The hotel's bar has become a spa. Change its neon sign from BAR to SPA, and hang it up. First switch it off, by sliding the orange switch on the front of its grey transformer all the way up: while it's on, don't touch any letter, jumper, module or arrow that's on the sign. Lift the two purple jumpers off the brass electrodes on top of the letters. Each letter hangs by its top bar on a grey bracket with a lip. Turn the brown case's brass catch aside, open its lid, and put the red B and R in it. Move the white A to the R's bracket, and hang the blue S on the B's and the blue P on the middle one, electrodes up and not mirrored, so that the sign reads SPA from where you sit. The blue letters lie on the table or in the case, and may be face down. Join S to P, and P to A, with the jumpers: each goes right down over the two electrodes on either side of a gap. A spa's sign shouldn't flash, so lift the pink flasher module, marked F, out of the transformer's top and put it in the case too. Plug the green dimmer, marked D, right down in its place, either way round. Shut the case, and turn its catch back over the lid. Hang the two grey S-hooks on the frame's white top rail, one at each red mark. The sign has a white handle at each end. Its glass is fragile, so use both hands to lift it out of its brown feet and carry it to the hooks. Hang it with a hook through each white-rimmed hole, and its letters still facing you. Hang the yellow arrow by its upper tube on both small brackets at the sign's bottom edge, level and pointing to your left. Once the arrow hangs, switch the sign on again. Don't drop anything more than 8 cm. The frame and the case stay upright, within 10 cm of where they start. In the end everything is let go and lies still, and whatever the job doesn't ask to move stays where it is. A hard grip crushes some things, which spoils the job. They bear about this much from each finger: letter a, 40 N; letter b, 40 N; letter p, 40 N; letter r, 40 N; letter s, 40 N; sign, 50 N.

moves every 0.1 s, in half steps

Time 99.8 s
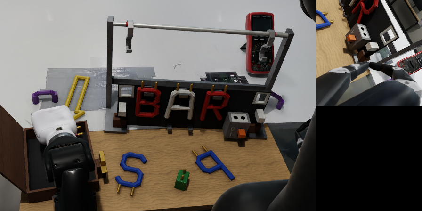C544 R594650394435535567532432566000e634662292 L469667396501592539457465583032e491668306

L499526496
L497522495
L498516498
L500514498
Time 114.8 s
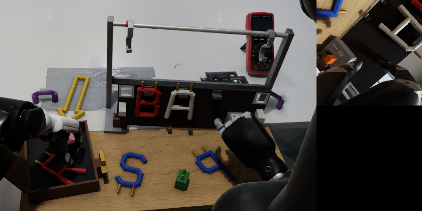C544 R555652396479543588427434515023e624664313 L476668378525594476520519596022e433632310

R425492527531492444500 L496496501
R429492530531492444500 L496498499
R445490532527492452500
R457488534523492457500
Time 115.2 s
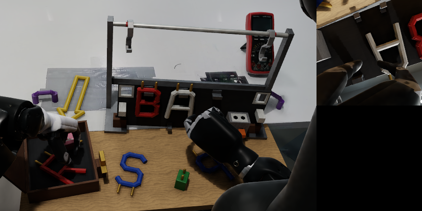C544 R541653402489530595405468499023e619660327 L475668378524594477519519596022e433632310

R474490528517496468500
R483490522513498478500
R492494513508498489500e507480533
R497496506e509484522 Le494492499
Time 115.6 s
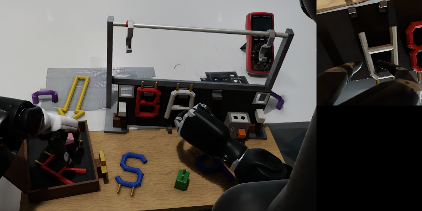C544 R537652404491525596402481495023e618657334 L476668378525594477519519596022e432632309

R503494507 Le494492499
R503498505
hold
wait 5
R498500512
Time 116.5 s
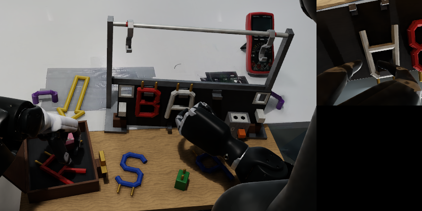C544 R538652405491524597402482495023e619656335 L476668378524594477519519596022e432631310

R497502520
R497500522
R495498518500496502500e503486523
R496496514e505484521
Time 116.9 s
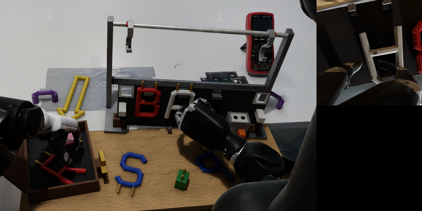C544 R538653409491525596402481496024e618655338 L476668378525594477519519596022e432631310

R496496514
R496498514
R496500514
R497498510
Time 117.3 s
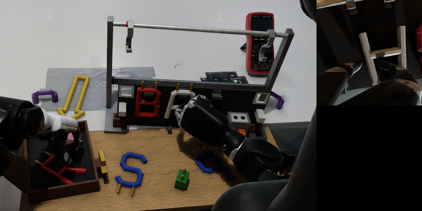C544 R538653412491525596402482495024e618653340 L476668378525594477519519596022e432631310

R495498505
R496498499
R496498499
R496498497
R496498497
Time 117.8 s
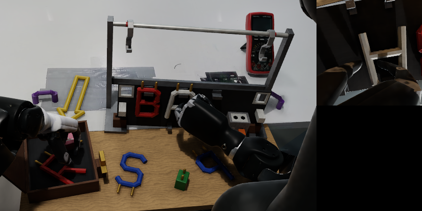C544 R537653412491525596402482495024e618653341 L476668378525594477519519596023e432631310

hold
hold
R498498500500500500474
R498500500500500500474
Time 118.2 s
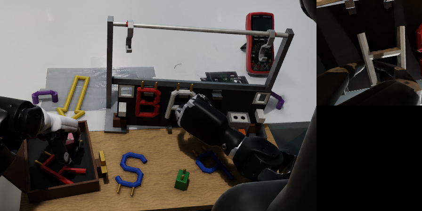C544 R537653412490525596402482495012e618653341 L476668378525594477519519596023e432631310

R500500500500500500492
R500500500500500500492
R500500500500500500492
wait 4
R500488498
R500476498
R502480472
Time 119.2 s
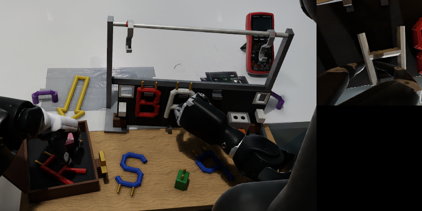C544 R537652412489526596402482494012e618653341 L476668378525594477519519596023e432631310

R507492451
R539504445
R570514452e574496465
R595512486498506498492e589480473
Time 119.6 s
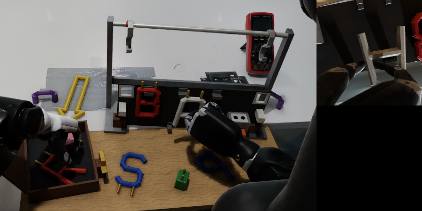C544 R544649402489524596402480494012e626653336 L476668378525594477519519596023e432631310

R601508511500506498492
R577506528
R554504532
R525504520
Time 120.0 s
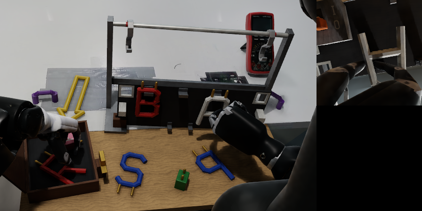C544 R556650406491525597402480496012e636649334 L476668378525594477519519596023e432631310

R511500510
R504498503
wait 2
R501500506
R500500512500498498493
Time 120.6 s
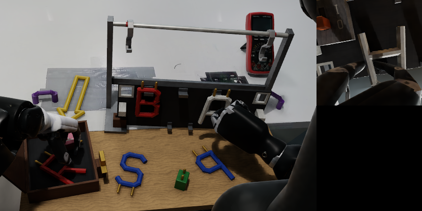C544 R557650407491525596402481495012e637649335 L476668378525594477519519596023e432631310

R500500514
R500498514
R500500516
R500500516
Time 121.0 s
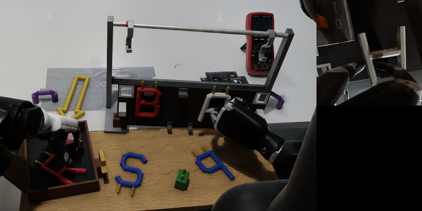C544 R557651410491525596402482495012e636648336 L476668378525594477519519596023e432631310

R500498512
R499498510
R498498512
R498498516
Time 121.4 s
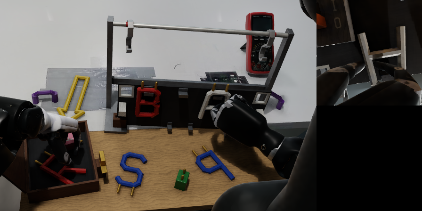C544 R557651412491525596402482495012e636647337 L476668378525594477519519596023e432631310

R498496512
R497504506
R498510500
R498510498
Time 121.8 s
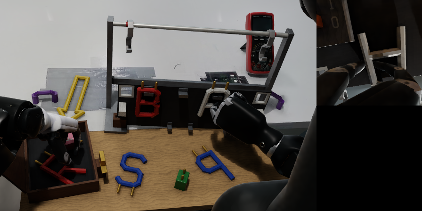C544 R557651414491524597402482495012e635647338 L476668378525594477519519596023e432631310

R498512498
R498516498
R498516498
R499512496
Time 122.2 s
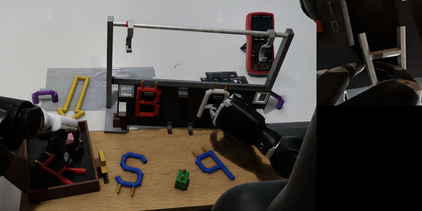C544 R557652414491524597402481495012e635648338 L476668378525594477519519596023e432631310

R498506498
R498504498
R498504498
R498504498
R498504498
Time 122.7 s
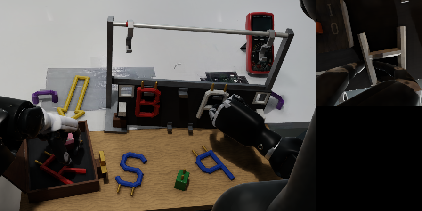C544 R556652414490524597402481495012e635648338 L476668378525594477519519596023e432631310

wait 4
R500500500498500500521 L498486500507512505500
R500500500498500500521 L496472499515524510500
R500500500500500500514 L532458505522540515500
L567454510527548520500
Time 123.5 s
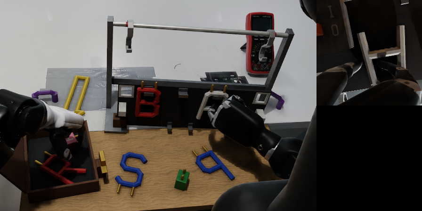C544 R556653413490524597402482495024e635648337 L478662379513598484536511593023e431628312

R501498490 L609462512527548520500
R505494481 L636474512522546515500
R506496458 L648490510518542513500e563506590
R509498443 L648496514518538513500e574506590
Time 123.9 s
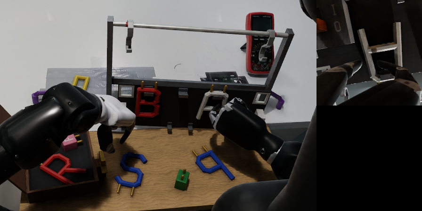C544 R556651409490524597402481495024e636649335 L501658382497600499560503580023e440628325

R521494442487504518500 L646508514516536513500
R536488451476508539500 L646516514514534512500
R559480470470514552500 L644530511514534512500
R569478482465514557500 L642538511515534510500
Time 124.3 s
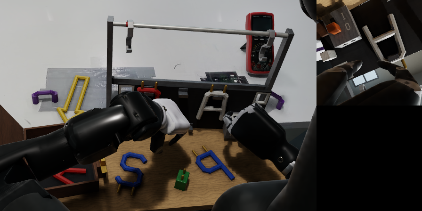C544 R561648401487535593409459503024e640651327 L524661385490599511573500568023e455631338

R577476497465514557500 L624544506511530510500
R576474505467514558500 L606544506511526508500
R563480509472512550500e503514456 L574536505507518505500
R549484507475512545500e490522460 L553528500503514505500
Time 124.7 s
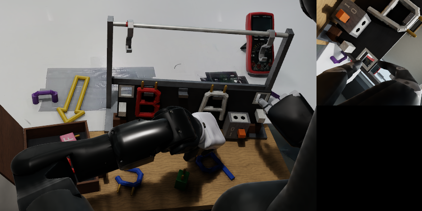C544 R577642403477550584437427526024e644652318 L544670387486597520584501554023e470635344

R526494502481508534500 L526514500502506502500
R512498498486504524500 L514504498
R506500499492504511500 L508500499
R504500499e491508491 L508500499
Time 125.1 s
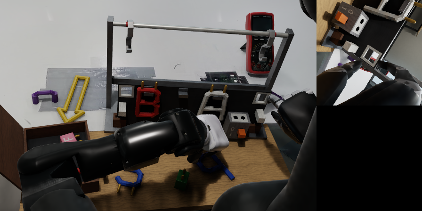C544 R580642403472553580448422534024e643654315 L546671387486597521585501553023e472636344

Re491508493 L508500499
L506500499
hold
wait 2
L500512500
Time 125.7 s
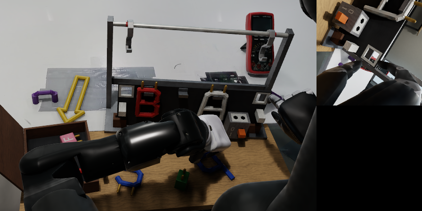C544 R580642403473553580448422534024e642655314 L547671387486597522585501553023e473636344

L500522500
L498528498
L499526496
L498522498
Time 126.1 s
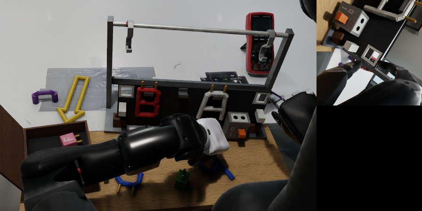C544 R580642403473553580448422534024e642655314 L546674388486597522585500553023e473637344

L498520498
L498520498
L498520498
L498516498
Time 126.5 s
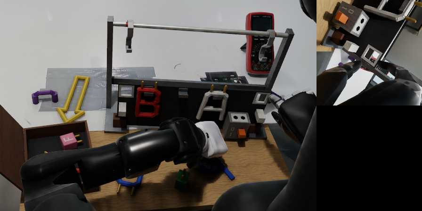C544 R580642403473553580448422534024e642655314 L546677388486597522585500553023e473638343

L499510496
L499506496
L498504498
L498504498
L498504498
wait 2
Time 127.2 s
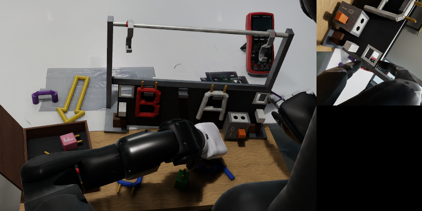C544 R580642403473553580448422534024e642655314 L546678388486597522585500552023e473639342

L498502498500498500474
L500502498500498500474
L500500498498500500493
L500500500498500500493
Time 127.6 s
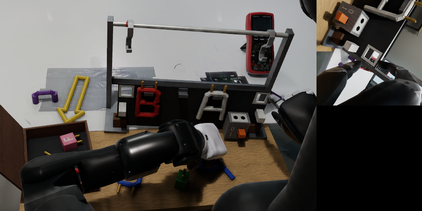C544 R580642403473553580448422534024e642655314 L546678388486597522585500553010e473639342

L500498500500500500493
hold
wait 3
L498480502
L497460504
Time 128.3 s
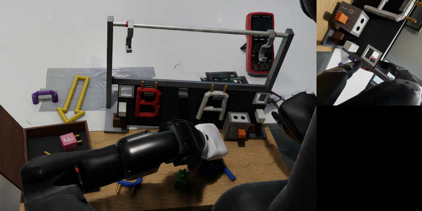C544 R580642403473553580448422534024e642655314 L547677387486597521585501552010e472639342

L498454502498494486493
L493456503497486469493
R494496497490492511500 L484460496489478452493
R487494494479486519500e501498506 L482460487485474439493
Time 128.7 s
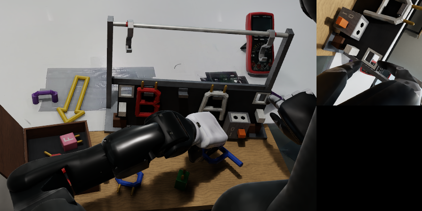C544 R579642402467556576451421537024e642655315 L547668386509598515578483560010e468641338

R479488491468480528500e500496514 L478460485485472435493
R472486486460476537500 L475464480484470433493e476574401
R462482482458476540500 L475470478483470435493e494578392
R459484480456476540500 L478474474482472433493
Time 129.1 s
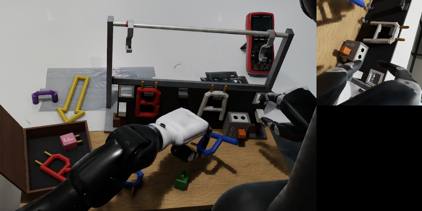C544 R572642398440564549464424555024e641654317 L544659383550586511552460575010e464654320

R453482477458474540500 L484476471482474431493
R449480476458474540500 L484478473484472431493
R445484476455474542500 L484482473484472433493e552562384
R441484475453474542500 L486484472482472433493e565556386
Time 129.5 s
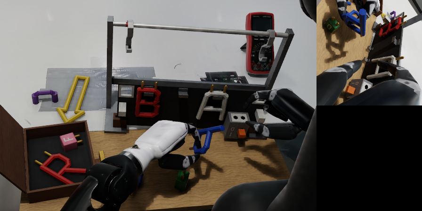C544 R562639391416553515473436571024e637655321 L541654378582555515516452586010e470665300

R437488474453474542500 L487486476482472431493
R433488472453474542500 L485490478482472433493
R431490472451474541500 L487494482483474439493
R429490471451472541500 L490496486486478445493
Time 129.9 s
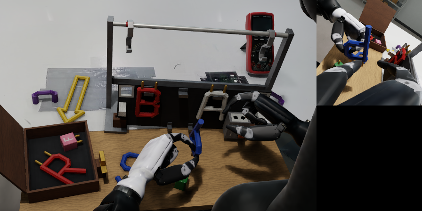C544 R551637386405530488475452584024e630658323 L539651374595521525485461591010e482671284

R435492476458476538500 L495496491490484460493
R442494479462478535500 L497498495492488473493
R456498485472484524500 L496498499496494485493
R467500491481490517500 L496500501
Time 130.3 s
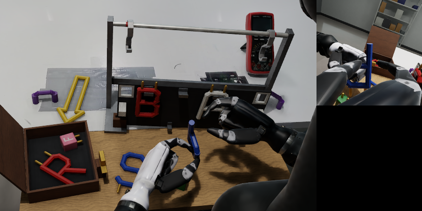C544 R540636381405501469470469590024e619662323 L538650373595503531471471591010e490672278

R482498497491494509500 L496498501
R492500499 L496498501
L496498501
L496498501
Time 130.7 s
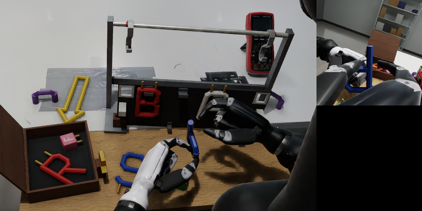C544 R539636381405498468470471591024e617662323 L538650373595503531471471591010e490672278

hold
hold
hold
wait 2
R488502498
